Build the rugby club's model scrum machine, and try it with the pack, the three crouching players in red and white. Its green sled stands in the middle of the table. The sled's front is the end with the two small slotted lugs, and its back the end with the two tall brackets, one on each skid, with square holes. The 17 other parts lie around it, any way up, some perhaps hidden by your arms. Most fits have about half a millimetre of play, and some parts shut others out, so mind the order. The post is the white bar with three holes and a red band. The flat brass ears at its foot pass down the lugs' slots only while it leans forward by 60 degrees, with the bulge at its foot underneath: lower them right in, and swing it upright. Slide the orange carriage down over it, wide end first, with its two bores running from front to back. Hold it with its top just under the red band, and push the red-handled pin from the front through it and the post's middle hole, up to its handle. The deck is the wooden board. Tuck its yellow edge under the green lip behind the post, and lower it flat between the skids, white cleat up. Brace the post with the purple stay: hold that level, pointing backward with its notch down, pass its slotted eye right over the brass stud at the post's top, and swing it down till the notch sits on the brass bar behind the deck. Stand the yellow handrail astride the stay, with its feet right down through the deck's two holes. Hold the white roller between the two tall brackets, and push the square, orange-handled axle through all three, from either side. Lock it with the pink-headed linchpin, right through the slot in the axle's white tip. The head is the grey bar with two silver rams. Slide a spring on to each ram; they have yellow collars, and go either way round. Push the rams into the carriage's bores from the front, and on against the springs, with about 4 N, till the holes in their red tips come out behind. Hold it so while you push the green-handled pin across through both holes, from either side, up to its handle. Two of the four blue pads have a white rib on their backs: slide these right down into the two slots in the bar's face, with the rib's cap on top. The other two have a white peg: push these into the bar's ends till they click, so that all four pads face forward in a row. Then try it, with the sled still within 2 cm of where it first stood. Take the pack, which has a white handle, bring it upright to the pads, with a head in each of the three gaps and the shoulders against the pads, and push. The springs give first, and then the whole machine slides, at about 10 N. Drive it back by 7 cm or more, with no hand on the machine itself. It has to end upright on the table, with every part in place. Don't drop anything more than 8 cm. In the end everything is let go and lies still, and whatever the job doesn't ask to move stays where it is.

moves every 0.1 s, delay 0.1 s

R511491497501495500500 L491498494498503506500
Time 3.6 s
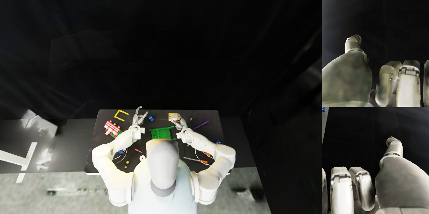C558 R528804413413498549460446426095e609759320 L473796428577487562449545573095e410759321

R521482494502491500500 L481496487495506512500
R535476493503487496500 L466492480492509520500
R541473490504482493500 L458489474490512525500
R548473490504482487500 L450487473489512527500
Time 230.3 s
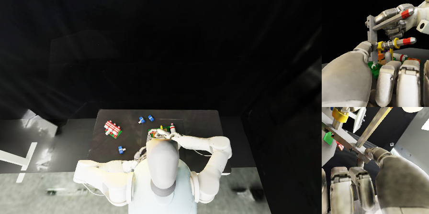C558 R483796367405518476518473406008e600749331 L479812354551443564576565498026e392756299

hold
R505496510492506503496 L495495497493498499505
R509493520485512505496 L489491494487496497505
R513492526481516506496 L483491491481495497500
R515490530478519507496 L479491490476494496500
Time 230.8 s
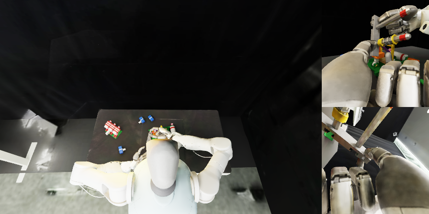C558 R486794373401510487508459409008e602750330 L476810352546452574578562492030e389751294

R515489531477519508496 L474495488472493495500
R515489531477519508496 L473499486470493495500
R515490531477519507496 L471505485468492495500
R514489531477519507496 L468510485466491495500
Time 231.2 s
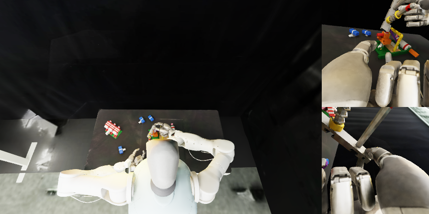C558 R492788387401499515490430429008e605752327 L466809347535487593583549475030e383738280

R513490529479517507496 L468516485466491494500
R512491526481515507496 L470520484466491494500
R508493518486511505496 L473522485469492495500
R504496511491507503496 L476522487473493496500
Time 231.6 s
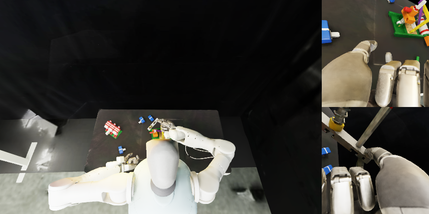C558 R498784399408497539484411457008e605753326 L452818340524534591591527467030e382729268

R502498505496504501496 L479522488476494496500
L480522488478495496500
L482521489480495496500
L484520489482495497500
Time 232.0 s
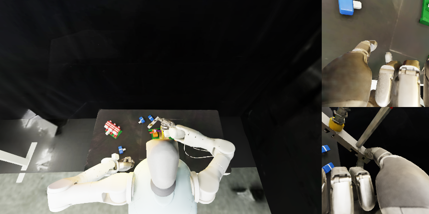C558 R499783401410498544484409462008e604753327 L443828334519563575595509469030e382728267

L487514490486497498500
L490508491489498498500
L493500493493498499500
L496494495497499499500
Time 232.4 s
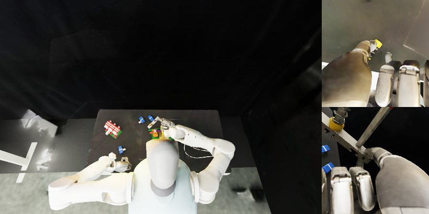C558 R499783401410498544484409462008e604753327 L437834330517577562596501473030e382729269

L499495498
hold
hold
hold
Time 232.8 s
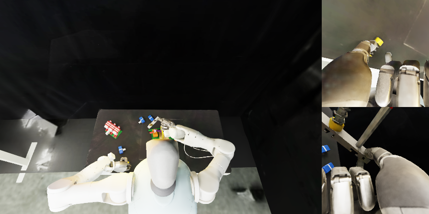C558 R499783401410498544484409462008e604753327 L437832329517578561596499473030e382728268

hold
L501507504500501500500
L502515508499503500500
L503515507
L503513504
L501511502
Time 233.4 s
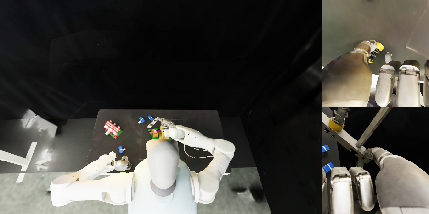C558 R499783401410498544484409462008e604753327 L437837332519578560596499471030e381731273

L501509502
L501505501
hold
hold
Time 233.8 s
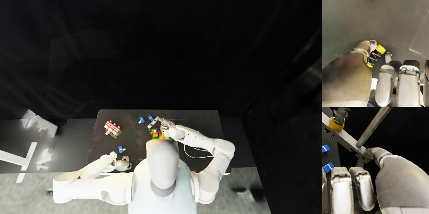C558 R499783401410498544484409462008e604753327 L438840332519578559596499471030e382733275

hold
L500501500501500500493
L500502500501500500493
hold
L500502500
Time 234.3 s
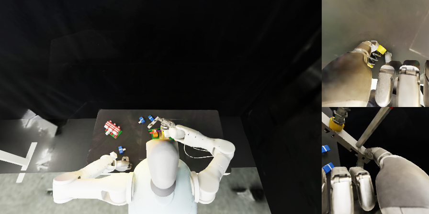C558 R499783401410498544484409462008e604753327 L438841332519578560596499471026e382733276

L500502500
L500502500
hold
L500502500
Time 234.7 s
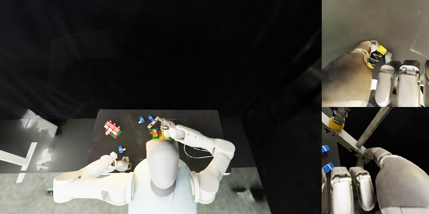C558 R499783401410498544484409462008e604753327 L438841332519578560596499471026e382734276

L500502500
L500502500
hold
hold
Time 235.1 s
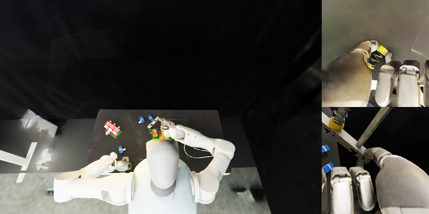C558 R499783401410498544484409462008e604753327 L438842332519578560596499471026e382734276

hold
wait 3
R506504492503494500496 L500500500500500500475
R511508484505487500496 L500500500500500500475
R517512480507484499496 L500500500500500500486
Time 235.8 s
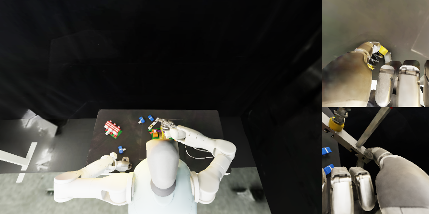C558 R500784399407496538487410459008e607752325 L438842332519578560596499471017e382734276

R519512477508482499496 L500500500500500500486
R520513477508482499496 L500489500500500500486
R520513477508483499496 L500479500
R519513477508483499496 L500483506505503505490
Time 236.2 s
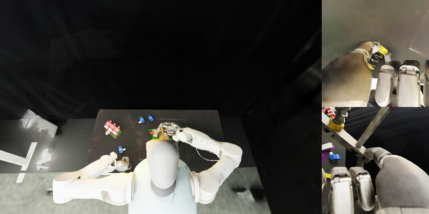C558 R508790388401494511499416446008e613749319 L438839332519578560596499471017e382733275

R519513477508482499496 L500490510510507510490
R518512478507483499496 L502492517514511513490
R516510480507484499496 L503493523517513515490
R512508486506489499496 L506491529519515516490
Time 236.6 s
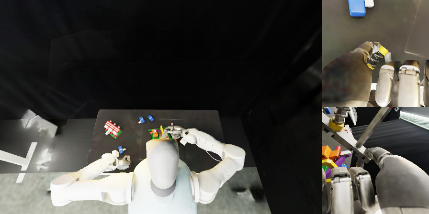C558 R515795378401496483514423438008e617748316 L438834338516569571590520460017e382732273

R508505490503493499496 L508490532521516516490
R504503495501496500496 L512486538524517516490
L514483541525517516490
L518479541526517514490
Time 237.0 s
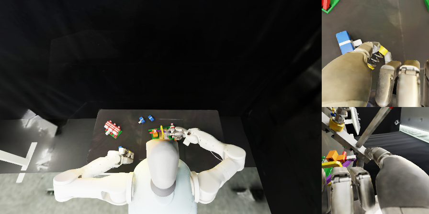C558 R518797374403497474519425437008e617748315 L442829353521546586569555453017e382734278

L521475541526518513490
L524472539526517513490
L526470537526517512490
L529468533526517510490
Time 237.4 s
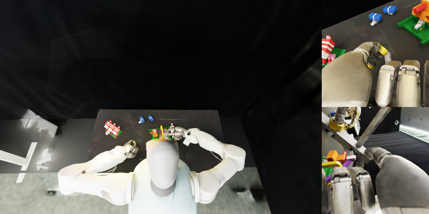C558 R518797374403497474519425437008e617748315 L452817370539516591544584467017e383738286

L530466530526517509490
L533464525526517509490
L535462521526517509490
L536462516527517508490
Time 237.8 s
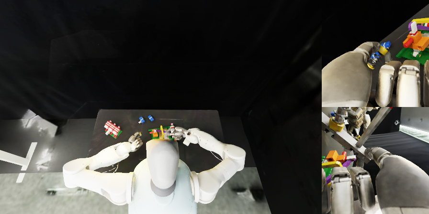C558 R518797374403497474519425437008e617748315 L466802382562488578525597494017e386740294

L537461512527517507490
L537462506526517507490
L538462502527517507490
L538463496527518506490
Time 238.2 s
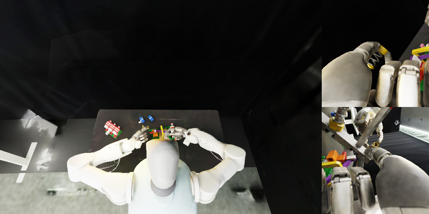C558 R518797374403497474519425437008e617748315 L483785385581470550517594529017e389741302

L538464492527518506490
L537467487528518507490
L536469482529519507490
L534473477528520507490
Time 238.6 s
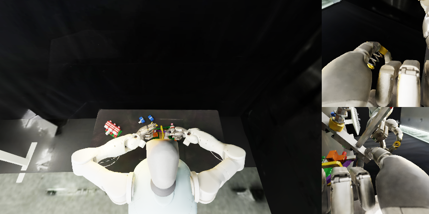C558 R518797374403497474519425437008e617748315 L499770380593466510522576561017e393740309

L533476472529520508490
L530481469530520508490
L528485467530520508490
L525492465530520510490
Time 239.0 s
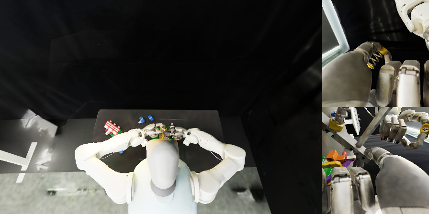C558 R518797374403497474519425437008e617748315 L513761366593483468537547580017e397737316

L522497463531521511490
L518504465531521511490
L515509467532520513490e510491512
L511515471534519515490e510489511
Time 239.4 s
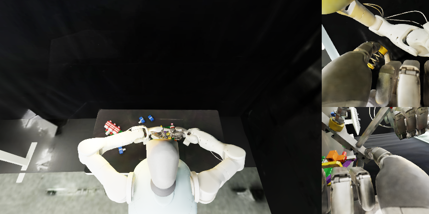C558 R518797374403497474519425437008e617748315 L521763350578521441557516580017e401732322

L508520476534519515490
L505523484534518517490
L504525491535517519490
L503523501536515521490
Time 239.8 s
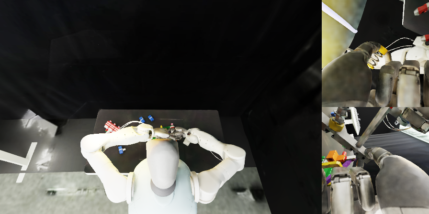C558 R518797374403497474519425437008e617748315 L524773341549569447577494563017e407725327

L502519509537513522490
L503512514532510520490
L504505516527508518490
L502503514518505513490
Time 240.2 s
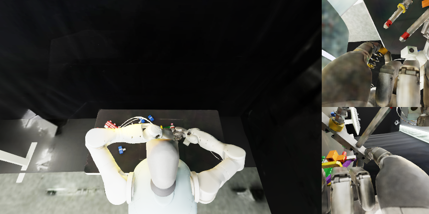C558 R518797374403497474519425437008e617748315 L524781346516598485589492544017e416713332

L501503511510503508490
L500502506504501504490
hold
hold
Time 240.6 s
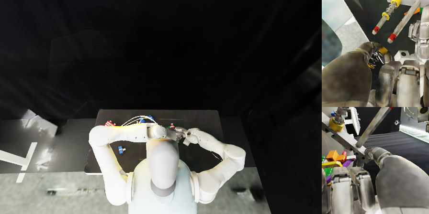C558 R518797374403497474519425437008e617748315 L525782350505600498592496540017e422708333

hold
L499501503500499501490
L498503506500498502490
L498505507
L498506506500499501490
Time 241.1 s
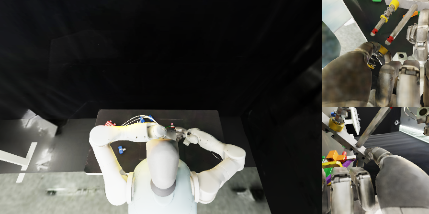C558 R518797374403497474519425437008e617748315 L524783352503600498591498541017e422708333

L497507506
L497507507
L498504504
hold
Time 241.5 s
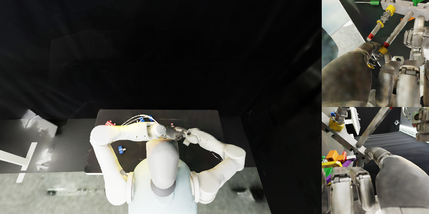C558 R518797374403497474519425436008e617748315 L523785355503600498591498542017e423709334

hold
hold
L497508508
L494515516
L493516516
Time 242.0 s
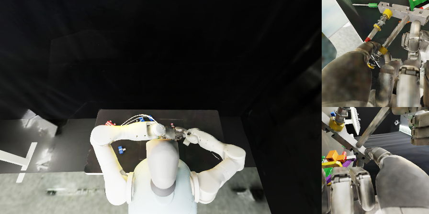C558 R518797375403498474519425436008e617748315 L522788357503600498591498542017e423710334

L493516516
L495512512
L496508509
L497504505
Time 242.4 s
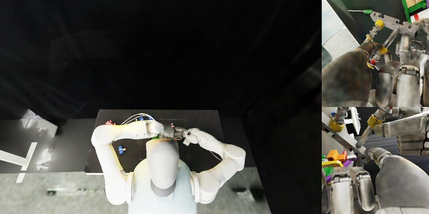C558 R518797375403498474519425436007e617748315 L520793362503600498591498542017e424713335

L499501502
hold
hold
L500500500500500500515
L500500500500500500515
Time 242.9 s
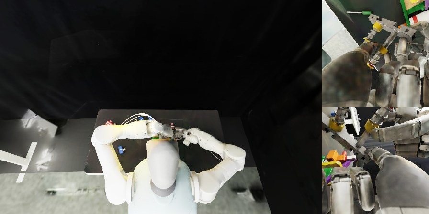C558 R518797374403497474519425437007e617748315 L520794363503600498591498542017e424713336

L500500501500500500510
hold
hold
hold
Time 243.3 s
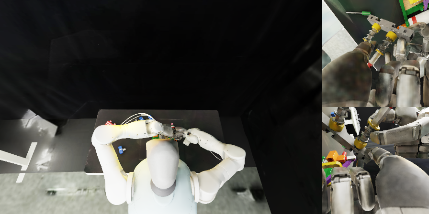C558 R518797374404497474519425437007e617748315 L519794364503600498591498542027e424713336

hold
L500492499
L500483500
L500481501
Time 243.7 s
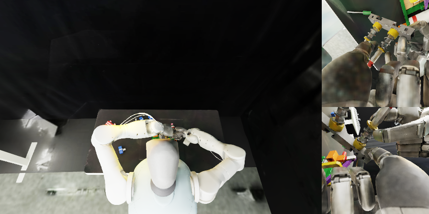C558 R518797374404497474519425437007e617748315 L519792363503600498591498542027e423713335

L500482500
L499490500
L499497500
hold
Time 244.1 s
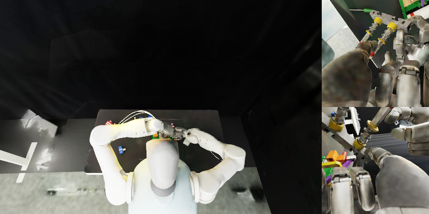C558 R518797374404497474519425437007e617748315 L519786364503600498591498542027e422710334

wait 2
L493492512500494498500
L485485523499489496500
L476484536499483494500
L470485545498478492500
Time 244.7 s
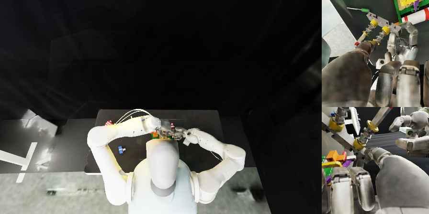C558 R518797374403497474519425437007e617748316 L515782370507600498585495552027e418710332

R489490500507497498496 L467493549498476492500
R478481501514494496496 L466501549498476492500
R474476501519490493496 L467510548498477491500
R473475500523487491496 L467516547498477492500
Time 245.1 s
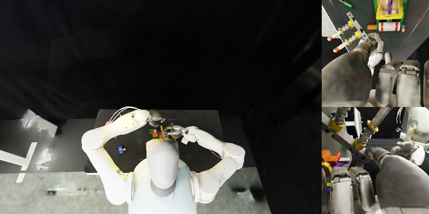C558 R512792374406507468520434428007e615746318 L502780391520598499561488579027e411715328

R474475501525485490496 L468523545498477492500
R477478500525484489496 L470529544498478492500
R479480499526482488496 L472535541498480493500
R480482499526480487496 L474538539498481493500
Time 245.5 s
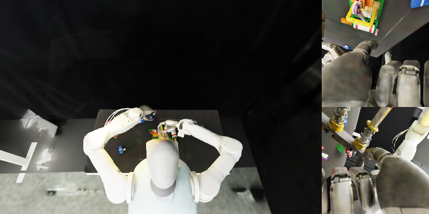C558 R502783375418536455530460413007e610739326 L488791411531595505529485595027e410724329

R482485499525480486496 L478536532498484494500
R482488498526479486496 L483534526498487495500
R483491498526478487496 L489525518499491497500
R485494498524478487496 L494517510500495498500
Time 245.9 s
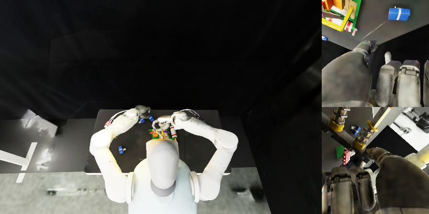C558 R495778375445570455552486416007e601730334 L480805425537592510506487599027e415734333

R486497498522479487496 L497508505
R486499497522480488496 L500502501
R487503497521481489496
R487505498519481490496
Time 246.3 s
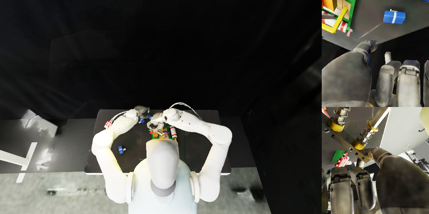C558 R490777374473591470575500434007e590721339 L478809427538592512503486599027e416736333

R487508497519480490496
R487510497519480490496
R485514497518480491496
R484518497518479492496
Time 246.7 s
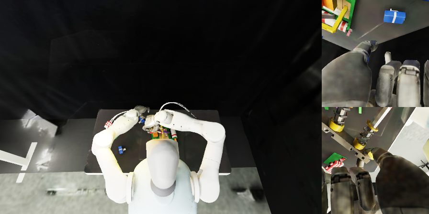C558 R484781374494600493591503460007e579715341 L478809427538592512503486599027e416736333

R482526496519479492496
R480531496518479493496
R478537496516481497496
R477542496514483499496
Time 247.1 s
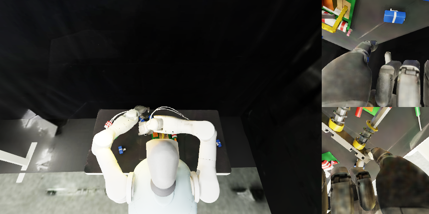C558 R476793374502598520600500490007e567714343 L479808427538592512503486599027e416736333

R477547496511486501496
R477549497508490504496
R481549497505494506496e485538503
R483546497503497507496e488539501
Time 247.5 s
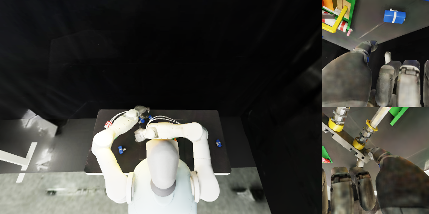C558 R466813373494593535600504509007e557724345 L479808427538592512503486599027e416736333

R492533499501499506496
R499520500499500505496
R501509502
R501503500
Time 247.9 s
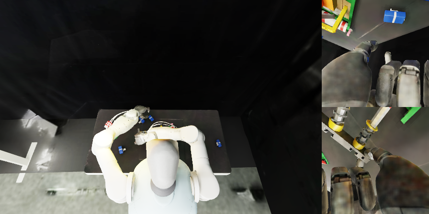C558 R463825373486592536599511510007e555735345 L479808427538592512503486599027e416736333

hold
hold
R503500500501499501496
R506500499
R509500501501499501496
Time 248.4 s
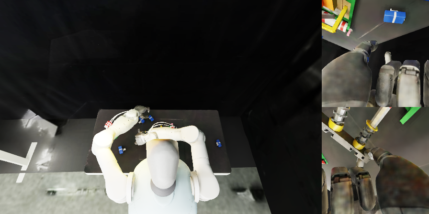C558 R464826372484592536599512511007e556735345 L479808427538592512503486599027e416736333

R509499502
R509499502
R508500502e502491500
R505500502e499493500
